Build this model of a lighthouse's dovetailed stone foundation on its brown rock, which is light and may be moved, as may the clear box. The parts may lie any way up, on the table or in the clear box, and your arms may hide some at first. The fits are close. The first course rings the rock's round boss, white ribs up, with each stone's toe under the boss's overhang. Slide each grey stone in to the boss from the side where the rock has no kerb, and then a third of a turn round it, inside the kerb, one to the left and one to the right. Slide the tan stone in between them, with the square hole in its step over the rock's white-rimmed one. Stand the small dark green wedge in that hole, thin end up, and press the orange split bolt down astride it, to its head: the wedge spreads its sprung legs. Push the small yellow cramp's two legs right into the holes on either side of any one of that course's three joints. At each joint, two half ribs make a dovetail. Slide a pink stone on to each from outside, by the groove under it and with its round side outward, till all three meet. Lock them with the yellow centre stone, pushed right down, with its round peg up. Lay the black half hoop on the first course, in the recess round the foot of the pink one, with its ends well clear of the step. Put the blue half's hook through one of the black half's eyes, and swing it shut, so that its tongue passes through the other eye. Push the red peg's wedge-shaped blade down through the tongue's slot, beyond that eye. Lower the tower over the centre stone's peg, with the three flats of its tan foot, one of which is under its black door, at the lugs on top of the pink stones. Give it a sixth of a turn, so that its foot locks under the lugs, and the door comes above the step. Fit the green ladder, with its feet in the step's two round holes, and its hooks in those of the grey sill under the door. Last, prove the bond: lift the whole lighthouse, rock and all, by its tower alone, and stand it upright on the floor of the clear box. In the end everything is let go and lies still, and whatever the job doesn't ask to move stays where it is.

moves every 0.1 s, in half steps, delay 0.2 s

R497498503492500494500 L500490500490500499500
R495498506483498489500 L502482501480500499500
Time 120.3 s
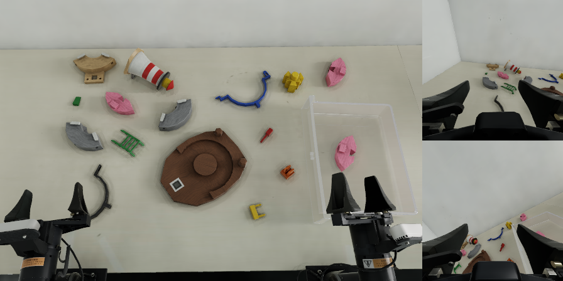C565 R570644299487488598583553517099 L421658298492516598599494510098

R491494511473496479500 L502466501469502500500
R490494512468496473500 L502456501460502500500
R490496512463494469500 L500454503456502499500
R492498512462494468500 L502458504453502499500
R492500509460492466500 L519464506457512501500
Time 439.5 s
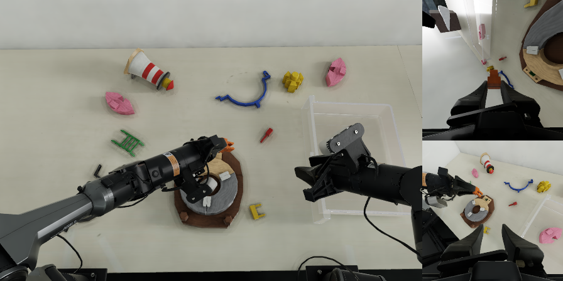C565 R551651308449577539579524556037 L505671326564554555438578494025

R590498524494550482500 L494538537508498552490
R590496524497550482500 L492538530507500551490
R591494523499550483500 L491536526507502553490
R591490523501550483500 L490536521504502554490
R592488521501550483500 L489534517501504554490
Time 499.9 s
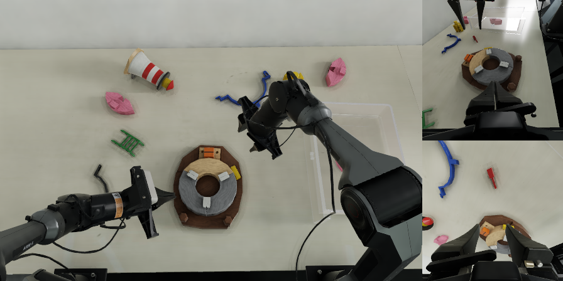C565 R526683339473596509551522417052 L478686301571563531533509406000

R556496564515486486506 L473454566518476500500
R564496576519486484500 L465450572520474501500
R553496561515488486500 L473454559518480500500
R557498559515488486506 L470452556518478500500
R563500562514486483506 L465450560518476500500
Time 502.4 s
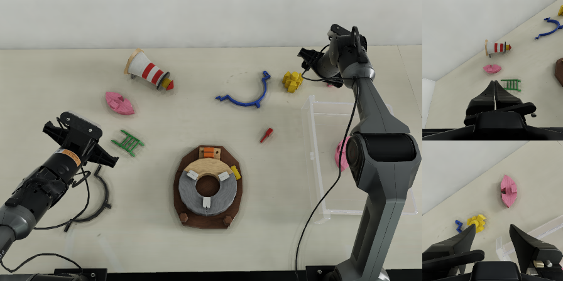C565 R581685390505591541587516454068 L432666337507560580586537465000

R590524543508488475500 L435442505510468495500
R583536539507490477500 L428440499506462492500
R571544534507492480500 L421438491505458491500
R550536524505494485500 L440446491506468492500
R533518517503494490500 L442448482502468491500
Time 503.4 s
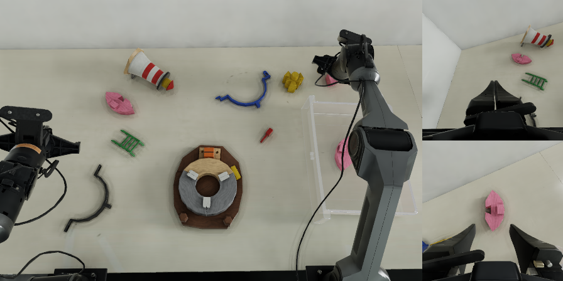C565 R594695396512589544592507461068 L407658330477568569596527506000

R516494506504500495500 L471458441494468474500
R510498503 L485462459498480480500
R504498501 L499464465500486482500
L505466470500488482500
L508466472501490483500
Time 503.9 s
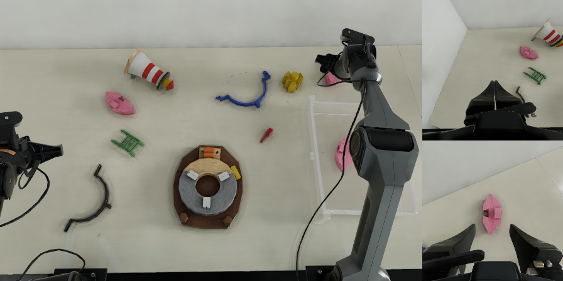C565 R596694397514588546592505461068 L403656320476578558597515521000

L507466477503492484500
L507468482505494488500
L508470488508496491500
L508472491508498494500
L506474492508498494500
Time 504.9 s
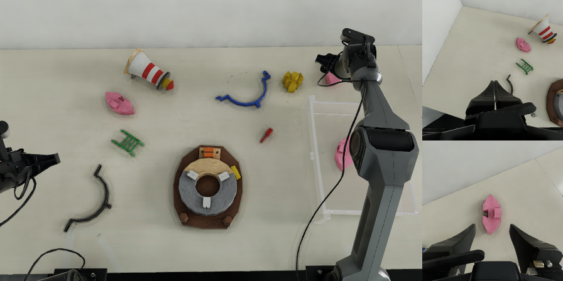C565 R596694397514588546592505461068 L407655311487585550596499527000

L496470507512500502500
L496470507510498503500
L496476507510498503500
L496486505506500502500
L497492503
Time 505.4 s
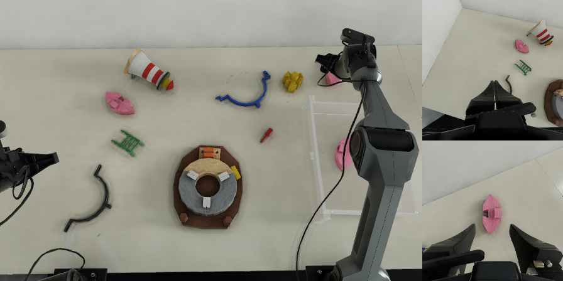C565 R596694397514588546592505461068 L407653312487584553596498527000

L497494503
L497496503
hold
hold
hold
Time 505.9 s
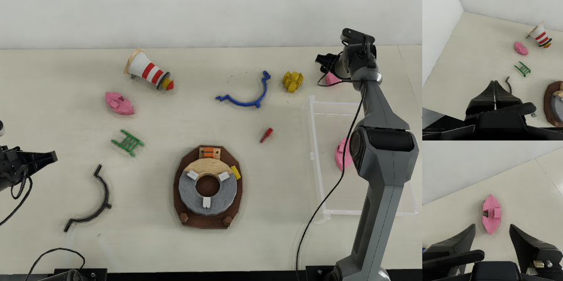C565 R596694397514588546592505461068 L407652312486583554596498527000

hold
R505514515
R511524528501498498500
R510524522
R511530515
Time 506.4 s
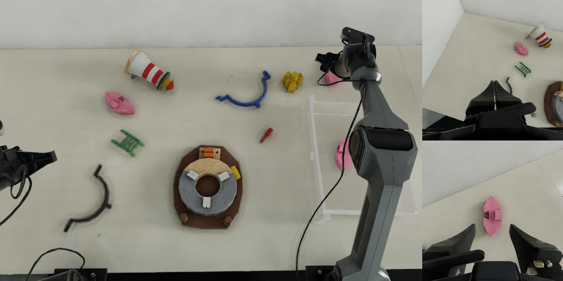C565 R597695401515587548592506462068 L407652312486583554596499527000

R511526515
R509522511
R506524505
R504524501
R503522500
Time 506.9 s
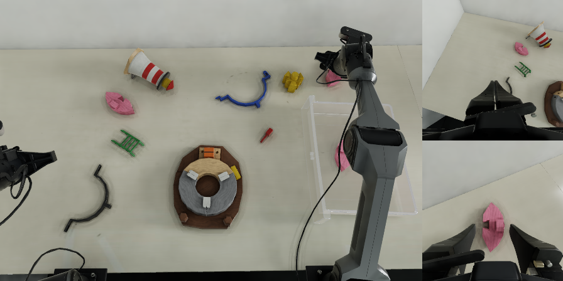C565 R599700405515586548593504463068 L407652312486583554596499527000

R503520500
R503518500
R503520500
R503520500
R501516496
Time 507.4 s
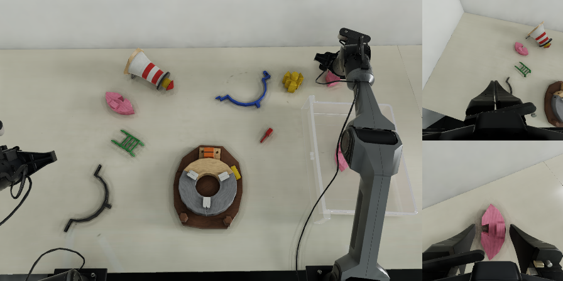C565 R599702406515586548593504463068 L407652312486583554596499527000

R501512493
R499508492
R499506492
R499506492496500502470
R499506492496500502470
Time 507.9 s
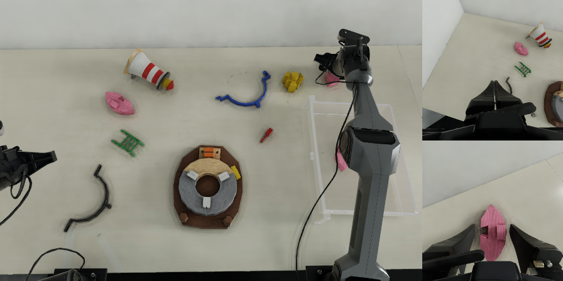C565 R600703407515586548593504463068 L407652312486583554596499527000

R498506493496500502484
R500506494496500502489
R500504494496500502489
R500504494497500500489
R500506497
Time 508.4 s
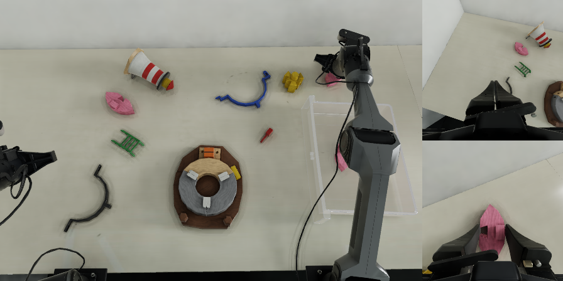C565 R600703406515587547593505463050 L407652312486583554596499527000

R500506497
R500504497
R500504497
R500504500
R500504500
hold
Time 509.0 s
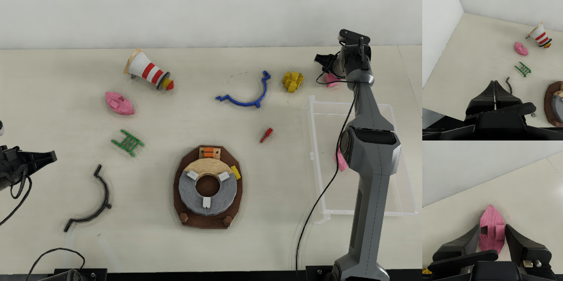C565 R599703406514587547593505463050 L407652312486583554596499527000

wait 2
R500484500 L523504517503510500500
R498464499 L544506532506520502500
R483448499500496500490 L564518539507528501500
R466432500503492500490 L573534538504532501500
R456420505506490500490 L569542533502528501500
R437412506510486501490 L569546527502528501500
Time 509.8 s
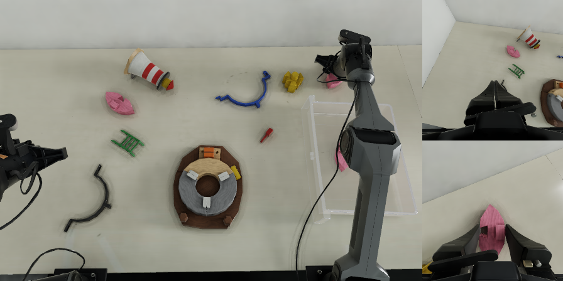C565 R599702403515589543593503463050 L415652318493579561599499513000

R424414503510484501490 L570546523503528500500
R416416500510484501490 L572548520504528501500
R438434502510488501490 L551536512502520501500
R438442499508488499490 L553536506502520501500
R430442493507486501490 L561540502502524501500
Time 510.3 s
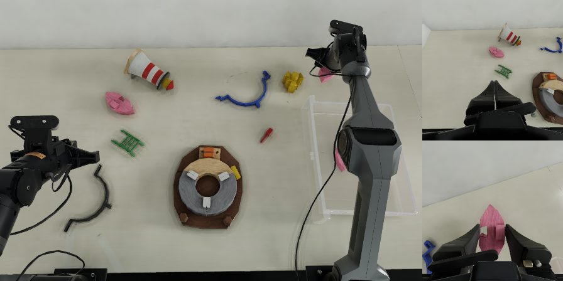C565 R586690403511588545596503471050 L430658322506576564600498493000

R423436489508484499490 L575548501502528501500
R443442496510488501490 L552540500500520503500
R438444492510488501490 L552538494502520501500
R431444486510486501490 L562540489502524501500
R423442482510484501490 L575548486503528500500
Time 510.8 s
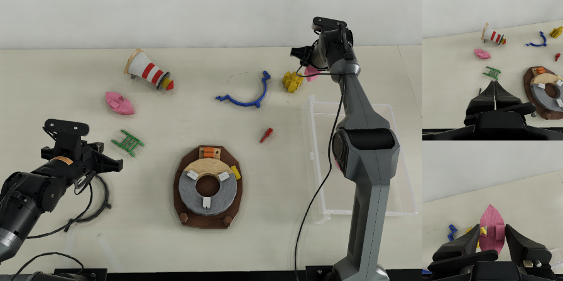C565 R573685398507589545598502480050 L443663323517573566597499476000

R441446495513488500490 L553540487500520500500
R437448491514486502490 L551538483500520500500
R432450481513484500490 L559540477502524501500
R427448472513484500490 L571546469503530500500
R446450486513488500490 L550538475500522500500
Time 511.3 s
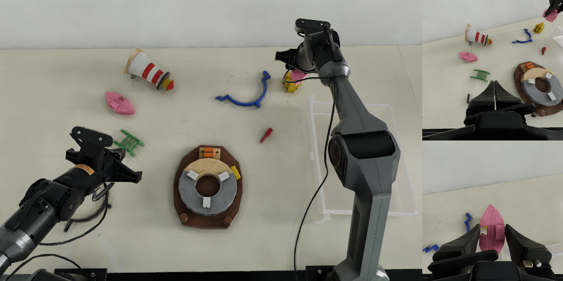C565 R561681392503589545599502489050 L456669320529570565592498460000

R442452482514488502490 L549538471502522501500
R436454474513486503490 L555540463503524500500
R431454464512484502490 L565546455501528498500
R446458480512488502490 L545538465500520500500
R444460473513486503490 L544536461500522500500
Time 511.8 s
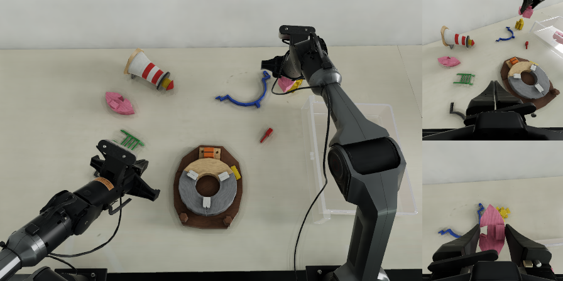C565 R551678384500589546600502497050 L467674314541568561584498446000

R440464465513484503490 L547540451501524498500
R435464455513484503490 L556546440501528498500
R450464473513488503490 L538536456502522501500
R448466469513486503490 L533534452503522500500
R449468459512484505490 L535538443501524498500
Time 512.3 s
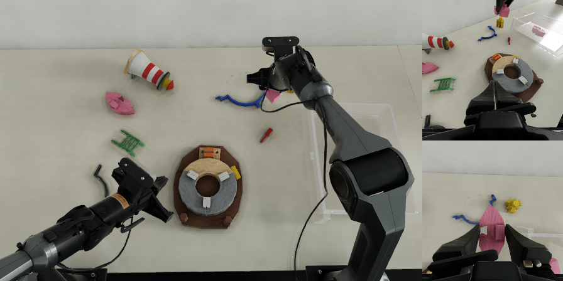C565 R539676374495589546600501508050 L478679305553565555573498432000

R443470446512482505490 L541544430501528498500
R455470467512488505490 L529536448500520500500
R455474464512486505490 L518534455500518500500
R454478455512484505490 L515538455500516500500
R450482442510482506490 L516544448498518499500
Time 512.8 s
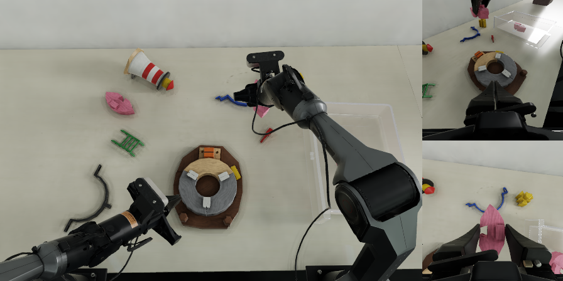C565 R532676364491588546599501516050 L484684296561562549564498423000

R458478459510486506490 L510534461500514500500
R461482459510486506490 L502532476499508502500
R461486451510484506490 L499534486
R460490439510482506490 L495540488
R465486457510486506490 L495532488
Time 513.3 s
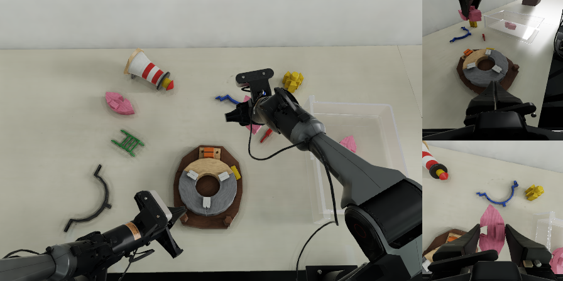C565 R527677351487588545597501526050 L487689291566560545558499418000

R468490457509486508490 L495522488
R469496450509484508490 L495516488
R468502436509482508490 L495514488
R471496457509486508490 L493516486495502503500
R474500457508486509490 L493522486495502503500
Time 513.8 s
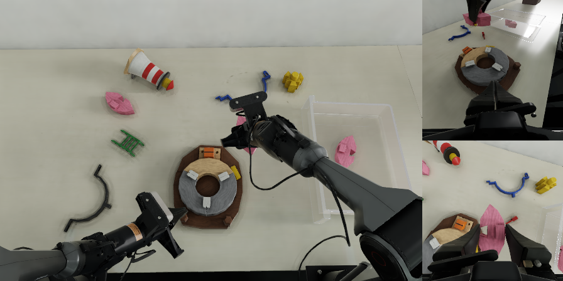C565 R523681338482588544593502536050 L487691291566560546558499418000

R475506455508486509490 L495524488
R478510449508486509490 L498520493
R477504462506488508490 L501512496
R478502476505490510490 L501512496
R479502485505492510490 L500512494
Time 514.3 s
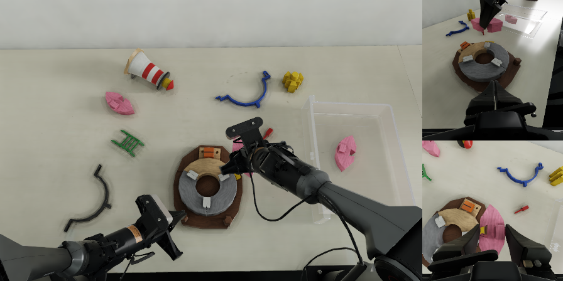C565 R521687326478588542590502543050 L486694290565561544557498418000

R480504486505492510490 L498512496
R481502489505492510490 L498510496
R480498493505494510490 L498510496
R480492499506494508490 L498508496
R482488503506496508490 L498510496
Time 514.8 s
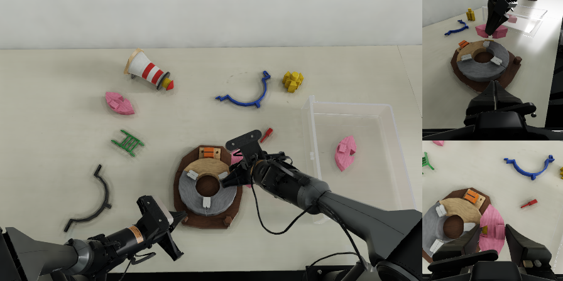C565 R521691322475588540588504547050 L486696290566561544557498418000

R482486506506498508490 L498514496
R482484506506498508490 L495518493
R482484506505498507490 L492520491
R484484507505496507490 L491522489
R486486507505498507490 L489522488496502505500
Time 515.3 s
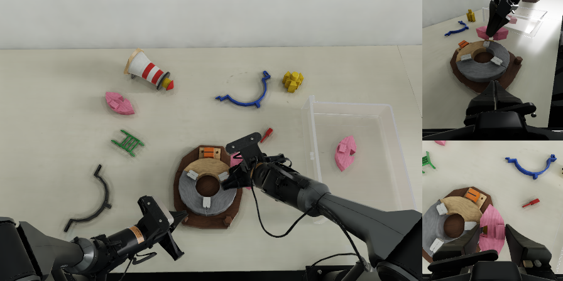C565 R520691321474588541588504547050 L487696290567559545557498418000

R488486505503500505490 L489522488495502506500
R492490503 L488522490494502508500
R496494502 L489522488492502509500
R499496502 L489522488492502509500
L489520488494500510500
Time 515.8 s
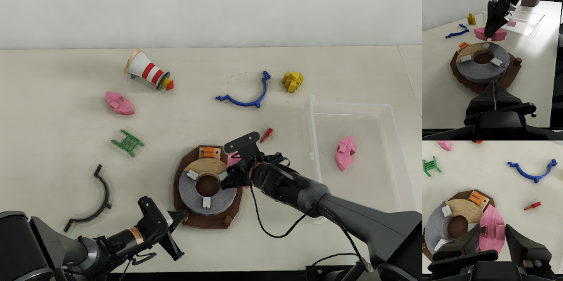C565 R519690322472586542587505549050 L487696290568557546557498418000

L489520491495500509500
L489518491495500509500
L492516491496502507500
L491516492496502507500
L492514494496502507500
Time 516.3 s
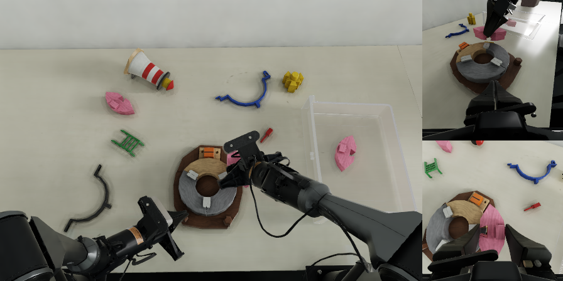C565 R519690322472586542587505548050 L487696290568557546557498418000

L492514494496500507500
L492514494496500507500
L492514494496502507500
L494514492495502506500
L492514494495500506500
L492514494496500507500
L492514494496500507500
L492514494496502507500
R496506502 L494514492496502507500
R492510503501498498490 L492514494496500507500
R492510503 L492514494496500507500
R493514502 L492514494495502506500
R493516499 L494514492495502506500
R493514499 L492514494496502507500
R494512500 L492514494496500507500
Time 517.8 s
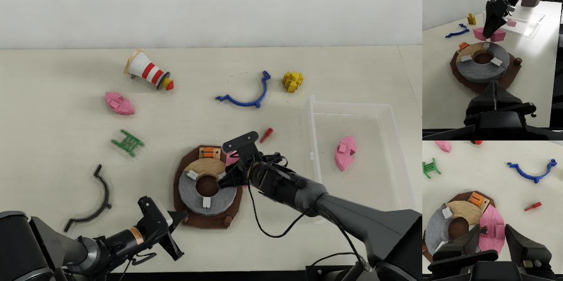C565 R518691322472586542588505547050 L487696290568557546557498418000

R497510500 L492514494496500507500
R498510499 L492514494496500507500
R498508499 L494514492496502507500
R498508499 L494514492495502506500
R500508497 L494514492495500506500
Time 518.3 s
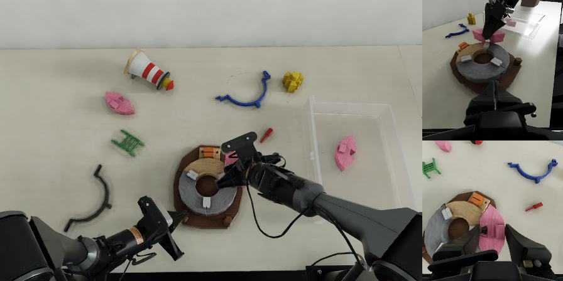C565 R517691322472586543588505548050 L487696290568557546557498418000

R501506498 L492514494496500507500
R501506498 L492514494496500507500
R501504498 L492514494496502507500
L492516491496502507500
L492516494496500507500
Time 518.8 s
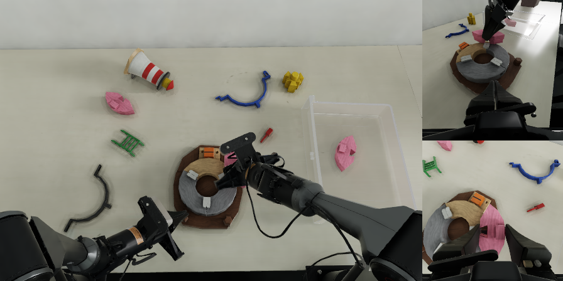C565 R517692322472586542587505549050 L487696290568557546557498418000

L492514494496500507500
L492514494495502506500
L494514492495502506500
R498502499 L492514494496502507500
R498502499500498500490 L492514494496500507500
R497502497 L492514494496500507500
R494500498 L492514494496500507500
R494500498 L494514492496502507500
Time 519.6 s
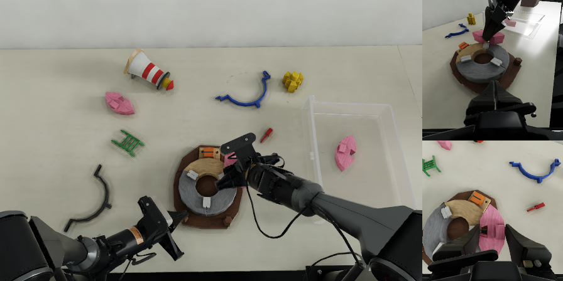C565 R517692322472586542587505549050 L487696290568557546557498418000

R494500498 L494514492496502507500
R490500497 L494514492495500506500
R487500494 L492514494495500506500
R487500494 L492514494496500507500
R485500493 L492514494496500507500
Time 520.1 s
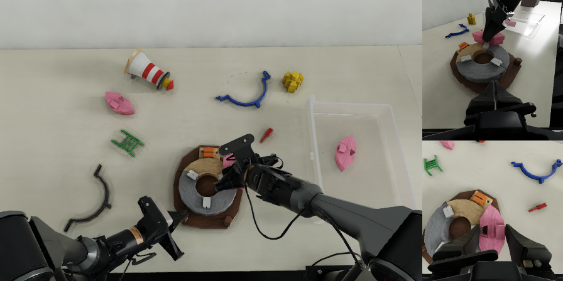C565 R515692321471586542587505550050 L487696290568557546557498418000

R490500497 L492514494496500507500
R496500499 L494514492496502507500
L494514492496502507500
L492514494496502507500
L491516492496500507500
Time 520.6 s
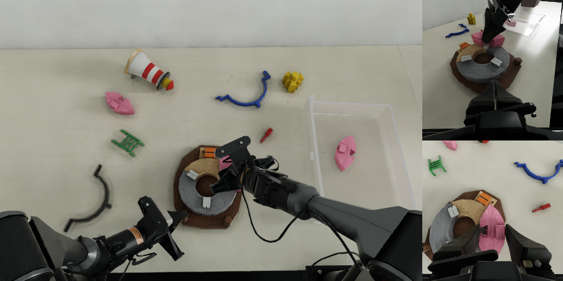C565 R514692320470586542586505550050 L487696290568557546557498418000

L491516492495500506500
L492514494495500506500
L492514494496502507500
L492514494496502507500
L492514494496502507500
L492514494496500507500
L492514494496500507500
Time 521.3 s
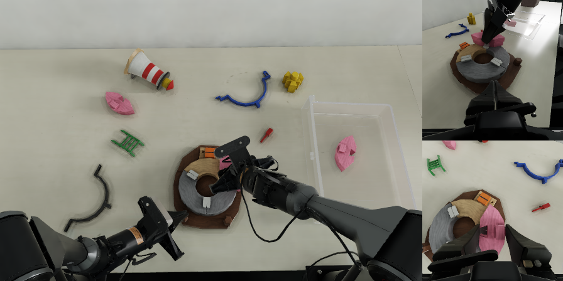C565 R514692320471586542587505550050 L487696290568557546557498418000

L492514494496500507500
R500500500500500500514 L494514492496502507500
L494514492496502507500
R500500500500500500496 L494514492495502506500
R500498500500500500490 L492514494495502506500
R499498502500500500495 L492514494496500507500
L492514494496500507500
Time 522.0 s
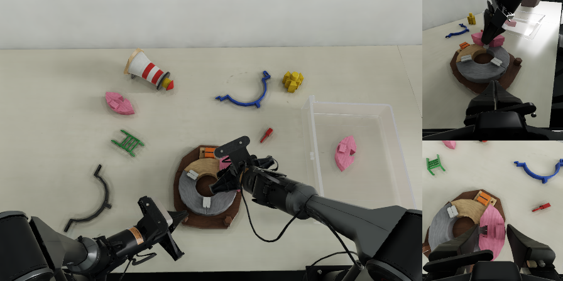C565 R514692320471586542587505550052 L487696290568557546557498418000

L492514494496500507500
L494514492496502507500
L492514494496502507500
L492514494496502507500
R494500495 L492514494496500507500
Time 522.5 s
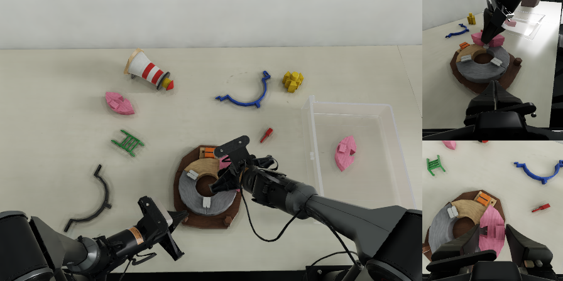C565 R513692321471586542587504550052 L487696290568557546557498418000

R487500491 L492514494496500507500
R479500487 L492514494495500506500
R476500488500502503500 L494514492495502506500
R482500490 L492514494496502507500
R484500491 L492514494496500507500
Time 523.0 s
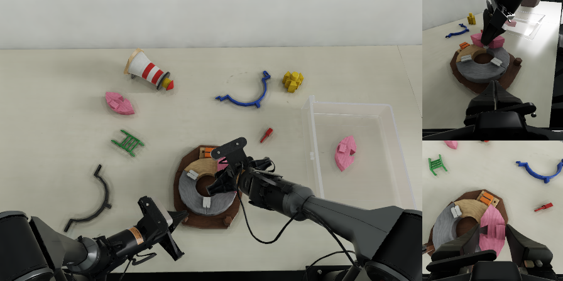C565 R510692319471586542587505549052 L487696290568557546557498418000

R485500493 L492514494496500507500
R485500493 L492514494496502507500
R485500493 L494516492496502507500
R485500493 L492516494496500507500
R488500495 L492514494496502507500
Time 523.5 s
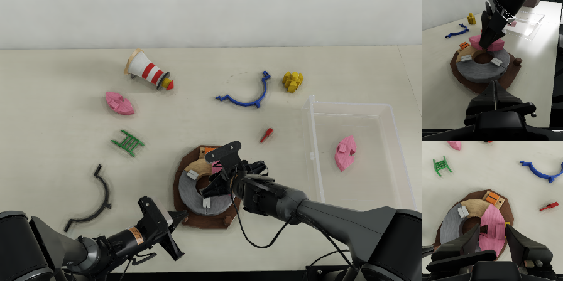C565 R508692317471586542587506549052 L487696290568557546557498418000

R493500496 L492514494496502507500
L492514494496500507500
L492514494496500507500
L492514494495500506500
L494516492495502506500
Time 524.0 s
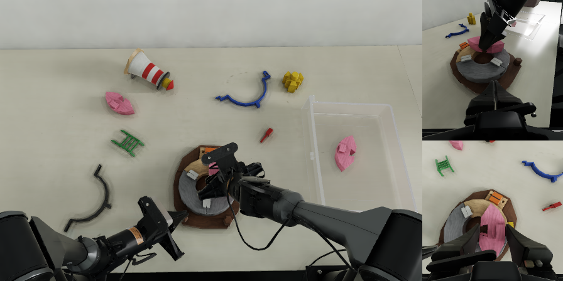C565 R506692316471586542587506549052 L487696290568557546557498418000

L492514494496502507500
L492514494496502507500
L492514494496500507500
L492514494496500507500
L492516494496502507500
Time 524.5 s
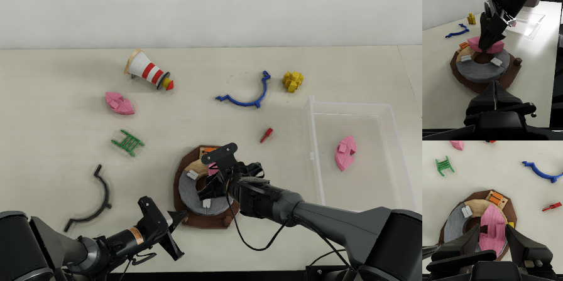C565 R506692316471586542587505549052 L487696290568557546557498418000

L494514492496502507500
L492514494496500507500
L492514494496502507500
R500500500500500500507 L494508495496500505500
R500500500500500500507 L494502498497500503500
L497498500499498502500
L497492503500498500500
R506484492 L499492502
R509470484 L497494500
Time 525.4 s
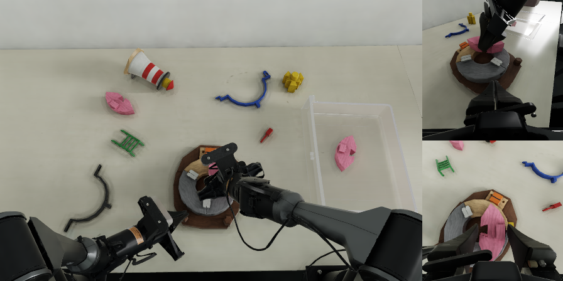C565 R506692316471586542587505549058 L487696290568558546557498418000

R510450482 L497494500
R511440481502500501500 L499494502
R506432468503488508487 L499494502
R499428455504476514487 L499494502
R497450463502480513494 L499494502
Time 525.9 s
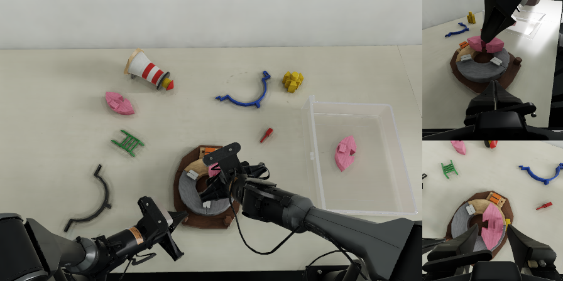C565 R508683313470585543586505550052 L487696290568558545557498418000

R495470456504474514480 L500494503
R493478449507468516480 L500494503
R488482443513462522474 L497480500
R486486443518460526482 L496466499
R490498450523462528484 L496452499
